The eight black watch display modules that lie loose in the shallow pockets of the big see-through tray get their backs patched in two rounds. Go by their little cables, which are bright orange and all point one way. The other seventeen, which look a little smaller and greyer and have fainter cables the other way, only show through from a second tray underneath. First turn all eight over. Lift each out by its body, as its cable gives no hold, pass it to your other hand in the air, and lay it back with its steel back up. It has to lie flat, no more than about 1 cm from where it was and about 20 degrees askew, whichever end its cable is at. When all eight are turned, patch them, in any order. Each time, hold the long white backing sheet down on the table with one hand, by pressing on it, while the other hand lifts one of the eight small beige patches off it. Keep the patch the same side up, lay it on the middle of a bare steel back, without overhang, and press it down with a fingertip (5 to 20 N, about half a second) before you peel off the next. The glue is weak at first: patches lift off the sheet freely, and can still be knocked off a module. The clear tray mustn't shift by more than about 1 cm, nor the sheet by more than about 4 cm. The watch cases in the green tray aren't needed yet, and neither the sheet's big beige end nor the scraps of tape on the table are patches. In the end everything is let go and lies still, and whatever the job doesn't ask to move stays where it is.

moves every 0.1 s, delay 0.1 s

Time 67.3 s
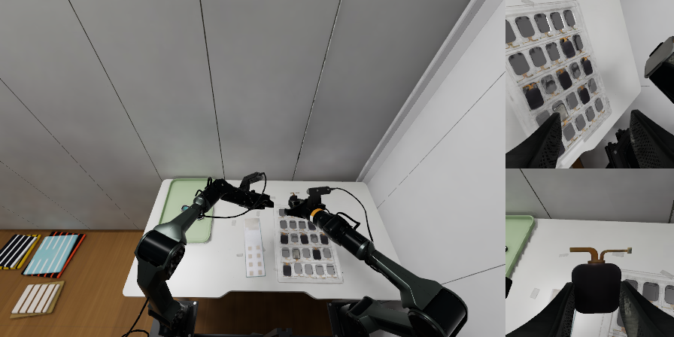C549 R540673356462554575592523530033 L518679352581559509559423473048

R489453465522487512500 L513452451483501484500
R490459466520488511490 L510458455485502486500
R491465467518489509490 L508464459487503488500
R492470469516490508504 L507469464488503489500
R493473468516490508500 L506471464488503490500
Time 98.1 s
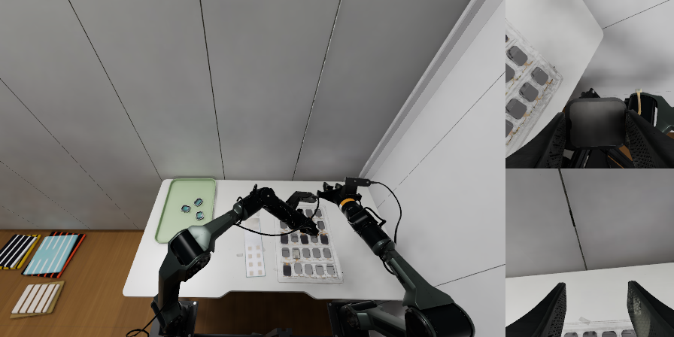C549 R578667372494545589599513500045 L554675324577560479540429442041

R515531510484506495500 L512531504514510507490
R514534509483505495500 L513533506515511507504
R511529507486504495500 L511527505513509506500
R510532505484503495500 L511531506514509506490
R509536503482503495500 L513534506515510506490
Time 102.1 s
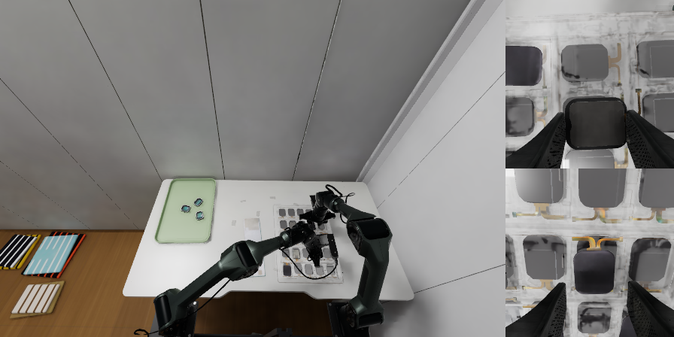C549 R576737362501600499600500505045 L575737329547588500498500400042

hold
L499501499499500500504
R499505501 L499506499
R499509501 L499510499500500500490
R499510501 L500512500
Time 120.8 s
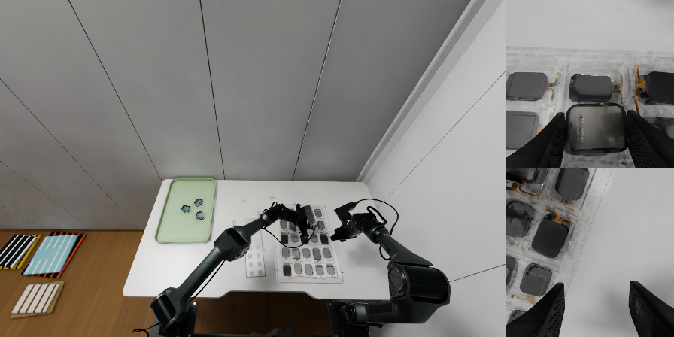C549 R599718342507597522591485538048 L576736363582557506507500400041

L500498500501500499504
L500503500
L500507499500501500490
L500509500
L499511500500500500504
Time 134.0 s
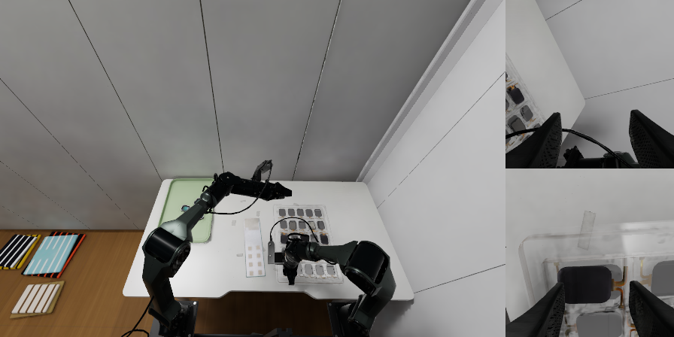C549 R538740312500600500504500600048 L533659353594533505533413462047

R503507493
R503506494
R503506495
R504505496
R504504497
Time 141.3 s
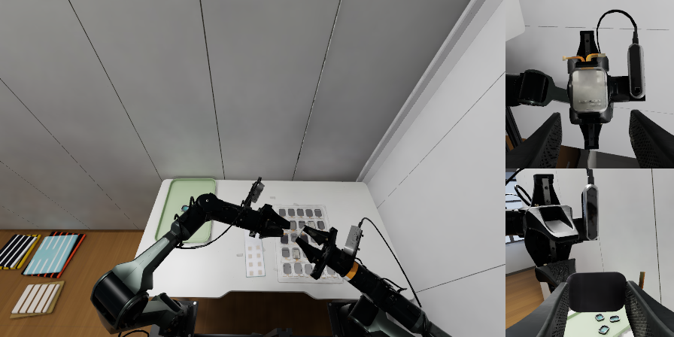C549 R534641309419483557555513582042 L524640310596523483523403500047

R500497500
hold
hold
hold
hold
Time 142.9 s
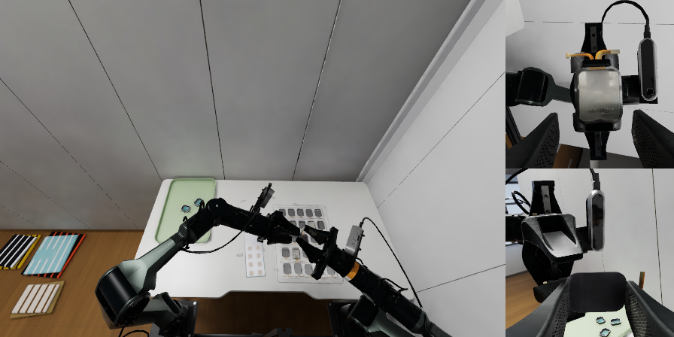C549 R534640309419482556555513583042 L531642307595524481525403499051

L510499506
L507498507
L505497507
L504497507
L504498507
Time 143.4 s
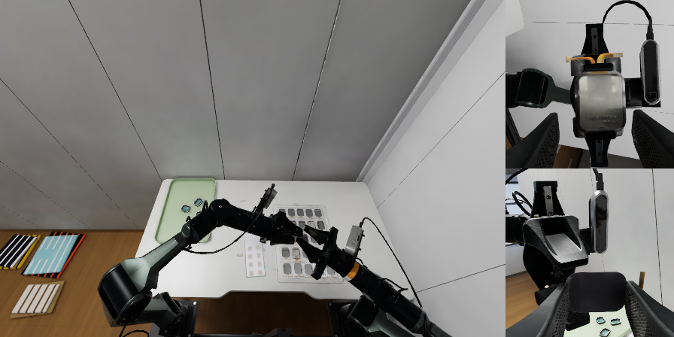C549 R534640309419482556555513583042 L533642306595524482525403499051

L504498507
L503498506
L502499503
hold
hold
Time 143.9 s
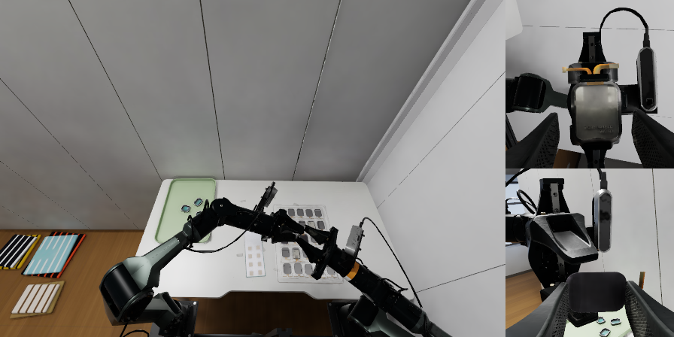C549 R534640309419482556555513583042 L534642308596524483524403500051

hold
L500500500500500500475
L500500500500500500475
L500500500500500500487
L500500500500500500494
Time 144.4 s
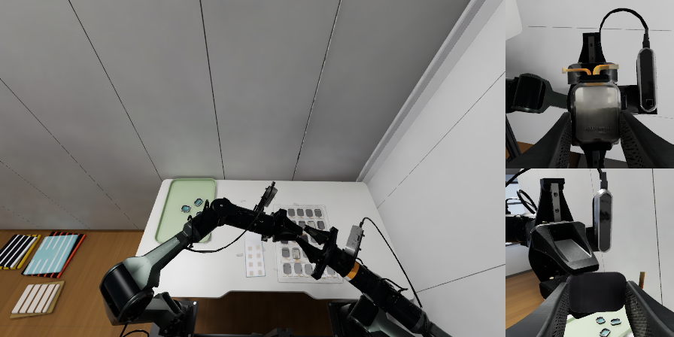C549 R534640309419482556555513583042 L534642308596523483524403500033

L500500500500500500494
L500500500500500500494
L499500500500500500504
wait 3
R500501500500500500514
R500501500500500500506
hold
hold
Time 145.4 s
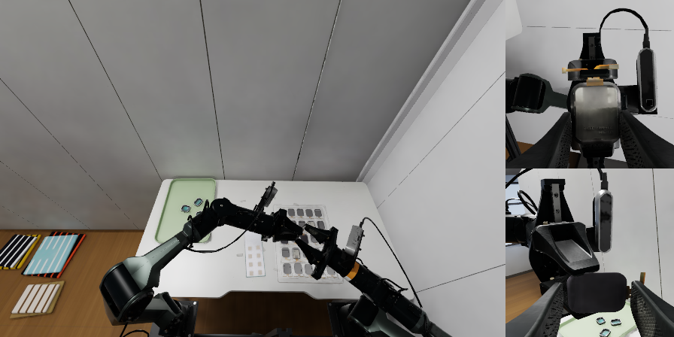C549 R534639309419482556555513583049 L534642308596523483524403500033

hold
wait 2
R507502496 L495503500499501501500
R514504491 L491506500499502503500
R520500504499505501500 L494520496497503510500
R522496519498510502500 L498534490495505516500
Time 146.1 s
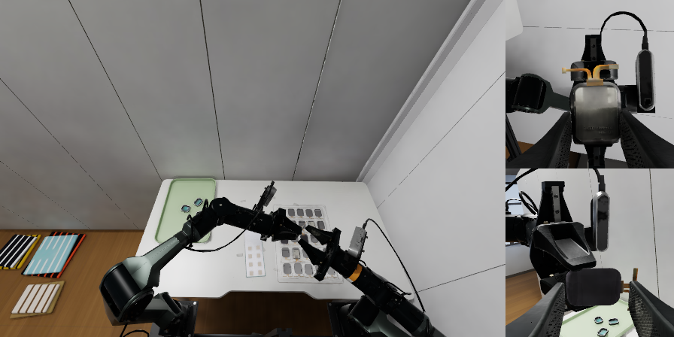C549 R536640309420481557556512582047 L533642309596524483524403500033

R515496518498508502500 L500530492495504514500
R514496523496509501500 L502530490495505514500
R515498531494511500500 L503530490496505515500
R517500537493513499500 L503532489495505516500
R518504539492514498500 L503536489495504517500
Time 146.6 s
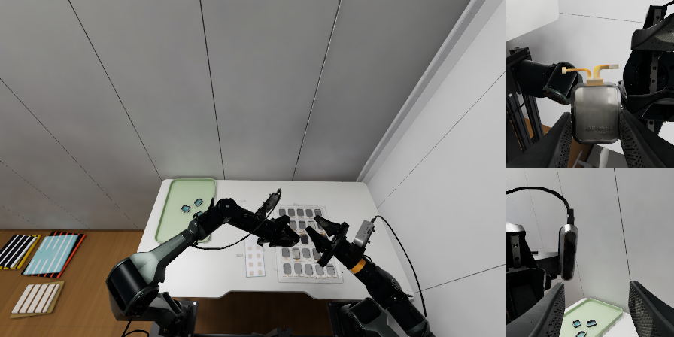C549 R544639319430484569567517572047 L533654307588541478543410504033

R520507541491515498500 L502537489496504518500
R521509541491516498500 L501535490497503518500
R522512541490516497500 L500536492498503518500
R523515540490516496500 L499537492498502519500
R522515537490515496500 L499535493498502518500
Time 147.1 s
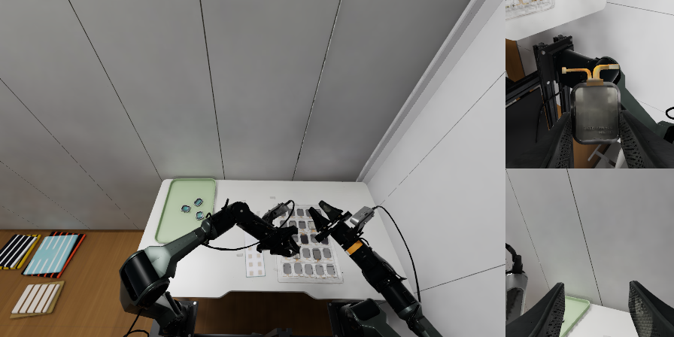C549 R551642335444495582580522556047 L533668304576559473563422505033

R522518535489514496500 L498536494499501519500
R522521534488514495500 L497537495500501519500
R520520531488513496500 L497534495501500518500
R520524529487513495500 L496535496502500518500
R521528528486513494500 L496536498503499519500
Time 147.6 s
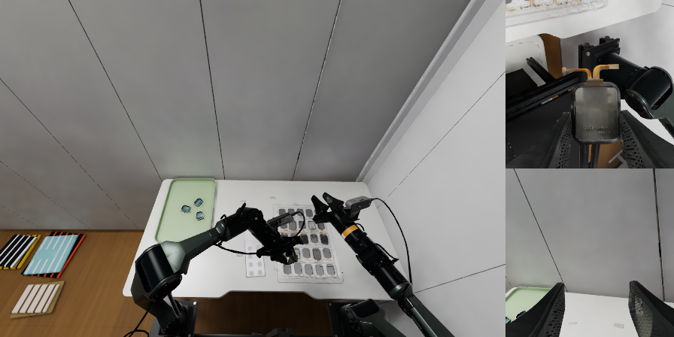C549 R558651349459512590590525537047 L533682302559576472580440504033

R518526524487511494500 L496532499503499517500
R517528522486510494500 L495533500504499518500
R517532521485510494500 L495535502506498519500
R515529517487509494500 L495530502506498516500
R515532514485509494500 L496531503508497516500
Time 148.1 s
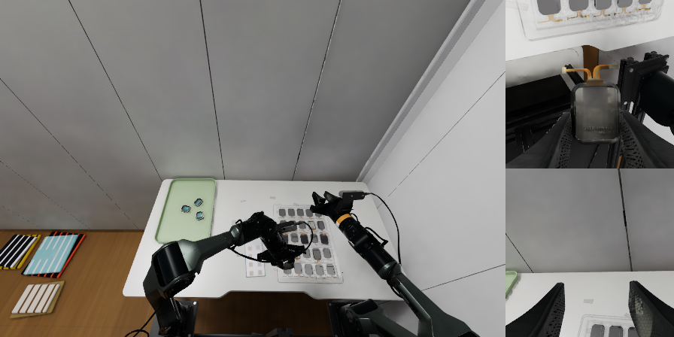C549 R564664359473533590595523520047 L532695301540589477591460502033

R515535513483509494500 L496532505510497517500
R512530510486507494500 L498527506509498514500
R509533507484506494500 L500528508511497514500
R509537506482505493500 L501529510513497514500
R507530504485504494500 L501523509512497511500
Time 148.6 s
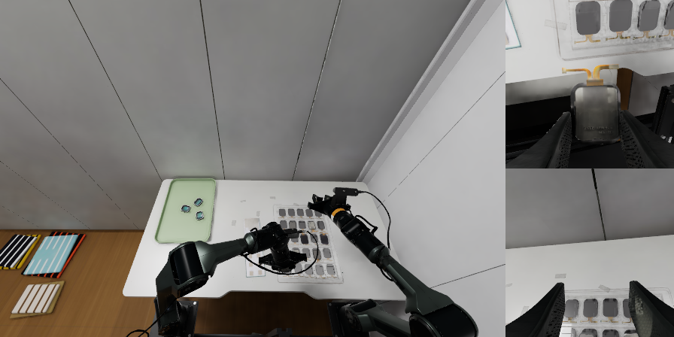C549 R568677364485554583598517506047 L530707302521597488598479499033

R506534500483503495500 L503524511515497510500
R505537498482503494500 L506525512517497510500
R503530497485502495500 L507520510515497508500
R502533494483502495500 L509521511517498507500
R501536492481501494500 L512522512519498506500
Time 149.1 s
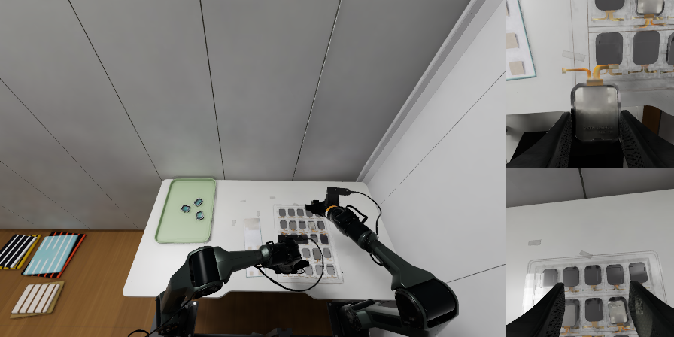C549 R570692365493572569599511499047 L531718305505600507600495499033

R500529492484501495500 L512517510516499504500
R498532488483500496500 L515519509518500502500
R496534486481499496500 L519522508520500501500
R496527488484499497500 L517518507517500500500
R494529485482498497500 L514524505513501499500
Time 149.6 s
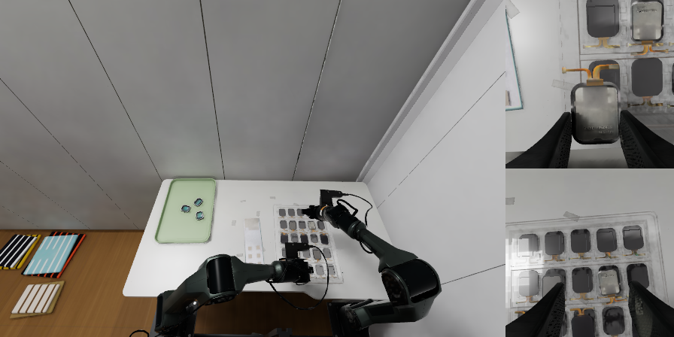C549 R570706362498587550600505496047 L536727308499595530600501498033

R493531482481497497500 L511531504510501499500
R493525484484497497500 L509526503507500499500
R492527480482497497500 L504516501504500499500
R491529477480496498500 L501505501
R492524480483497498500
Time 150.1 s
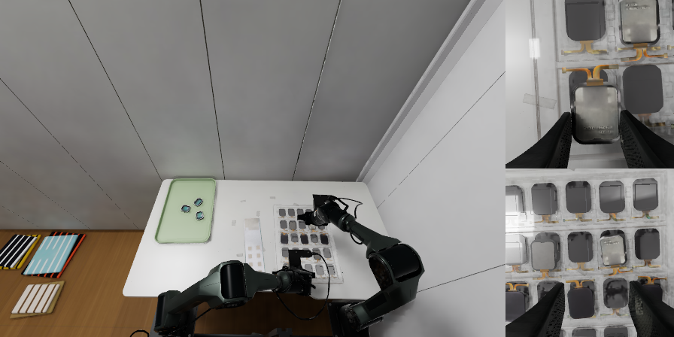C549 R568718356500596529600500498047 L540737308501592538600500497033

R491524478483496499500
R490523478484496499500
R490522478484496500500
R492515483489497500500
R495513487492498500500
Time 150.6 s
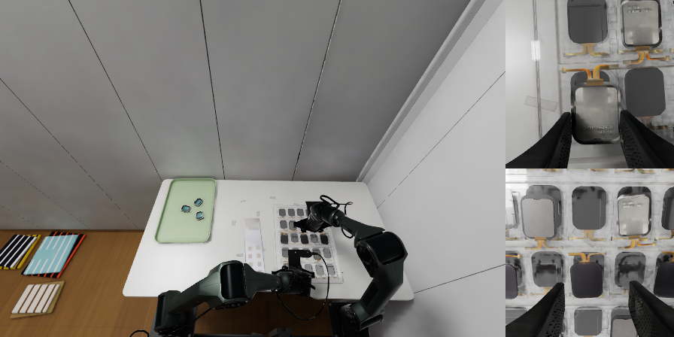C549 R565729350500600509600500502047 L539737309501592540600500498033

R496512490494498500500
R497512491495499500500
R497511492496499500500
R497510492496499500500
R497509493497499500500
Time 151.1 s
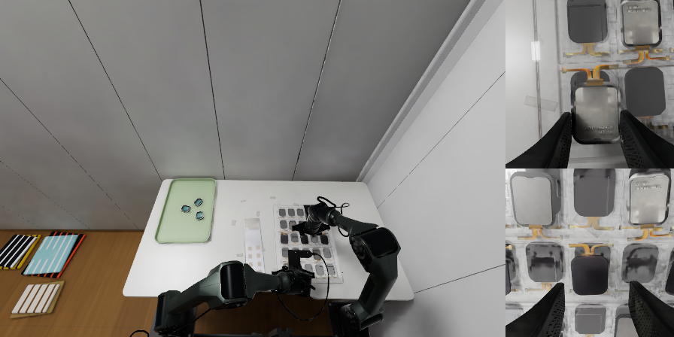C549 R564734347500600502600500504047 L539737309501592540600500497033

R497509493497499500500
R497509493497499500500
R497508493497499500500
R497505493
R498502493
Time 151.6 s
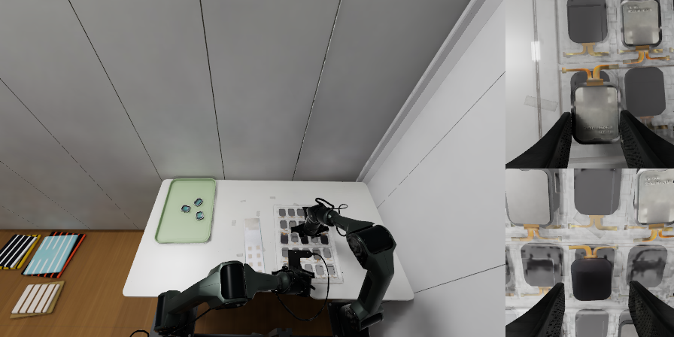C549 R564737346500600500600500504047 L539737309501592540600500497033

R498501494
R498501494
R498500495
R498501495
R499500495
R499500496
R500500498
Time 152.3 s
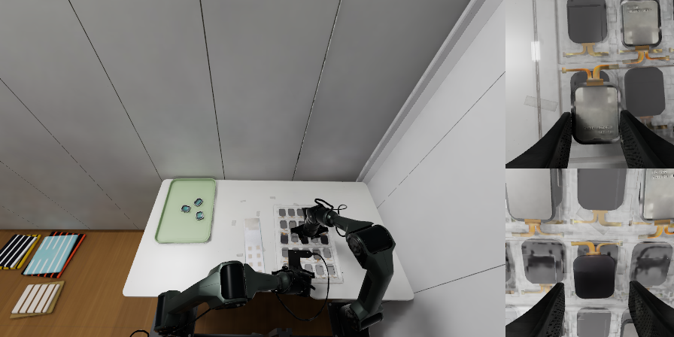C549 R563738345500600499600500504047 L539737309501592540600500497033

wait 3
R500504500 L501505500
R500507500500499500500 L502509500
R500509500 L502512500
R500510500 L501513501
R500510501 L500514500
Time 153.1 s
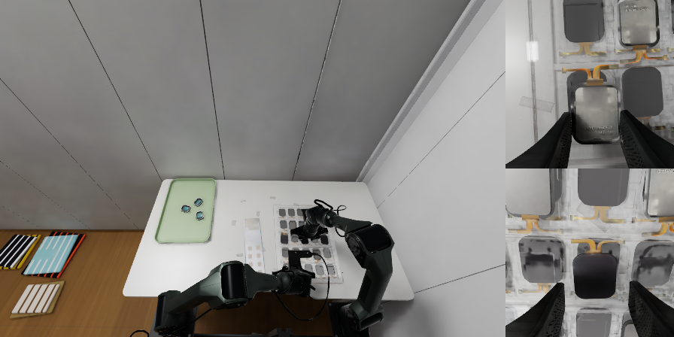C549 R563739345500600498600500505047 L540738309502592540600499497033

R500509501 L500513501
R500509501 L500513501
R500508501 L499513501
R500506501 L499510500
R500504501 L498508501
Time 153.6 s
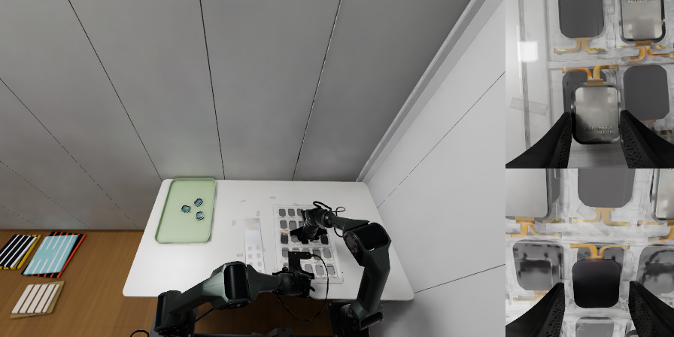C549 R563742344500600498600500505047 L541741309502592540600499497033

R500503501 L498506501
R500502501 L498506500
L498506501
L498506501
L498504500
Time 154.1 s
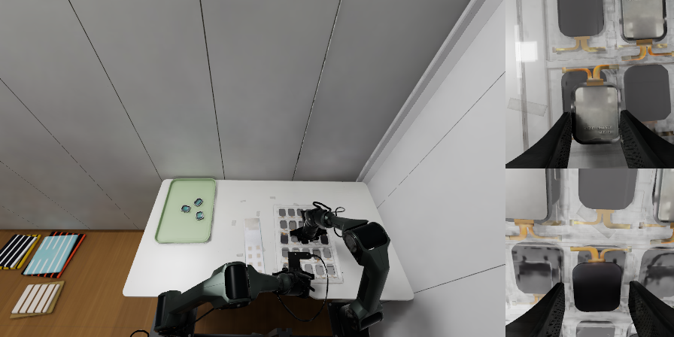C549 R563743345500600498600500506047 L540742309502592540600499497033

L499502501
hold
hold
R500500500500500500479 L500500500500500500514
R500500500500500500479 L500500500500500500506
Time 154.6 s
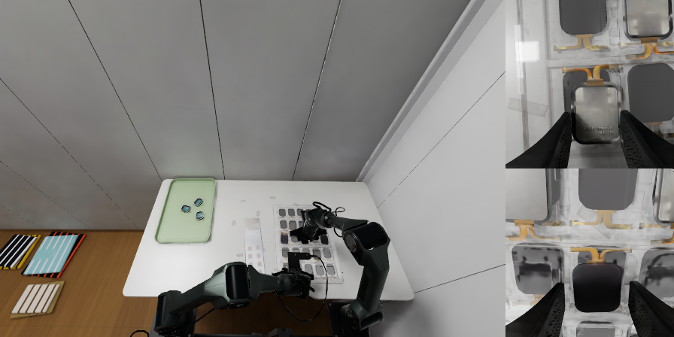C549 R563743345500600498600500506042 L540743309501592540600500497035

R501500500500500500490
R500500500500500500494
R500500500500500500494
R500500500500500500494
R500500500500500500504
R501493500 L500494500
R501486500 L500487500
R509475506504501500500 L496476502498499501500
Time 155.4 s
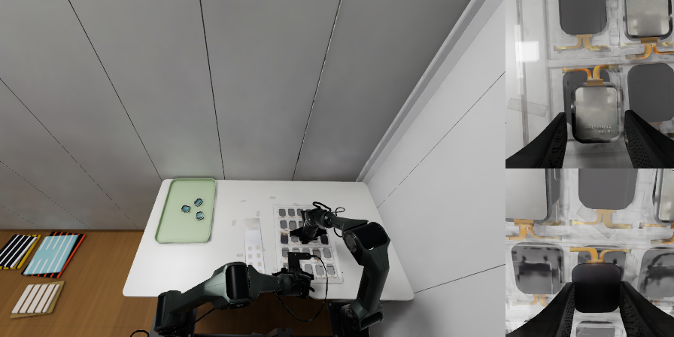C549 R563743345500600498600500506033 L540743309501592540600500497039

R516466513508501500500 L492465504495497501500
R522459522515503500500 L482457505488496501500
R527455527519504499500 L475455506482494500500
R526454529523504499500 L472457503478495499500
R523453531525505499500 L471461497476496497500
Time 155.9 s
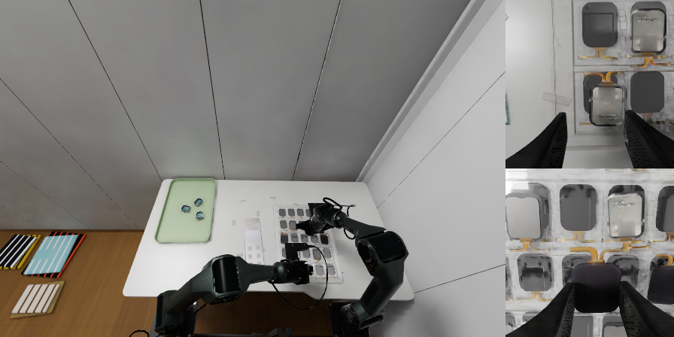C549 R568731350499599511600500503033 L537731310500595531600499501039

R519453529526505500500 L475464492476499494500
R517451527526504501500 L479464489476500492500
R514449525527503503500 L484462488478502488500
R511448523527502503500 L488460487479502486500
R507446519527501504500 L492459487481503483500
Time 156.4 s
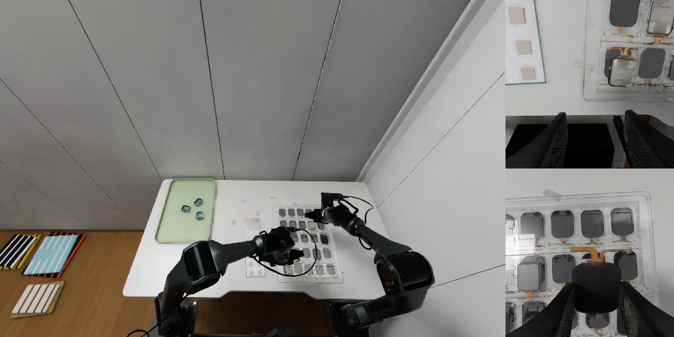C549 R576711362500588547600502497033 L527714310510599498599490508039

R505444516527500504500 L495457488483504481500
R501442511527499505500 L498455490485504479500
R498441508527498506500 L500453491487504478500
R493441503527496507500 L501452492489503477500
R491441500526494507490 L501451494491503476500
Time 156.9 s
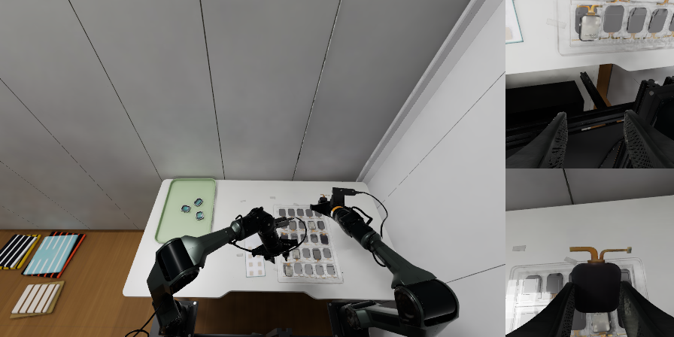C549 R577690366494566575600510499033 L526698308536590477593466510039

R486441494525493507504 L502449496494503475500
R484441489525491507500 L502448497496503474500
R480443483524490508490 L502447498498502473500
R476445479524488508490 L501446499499502473500
R473447473523486508504 L500445501501501473500
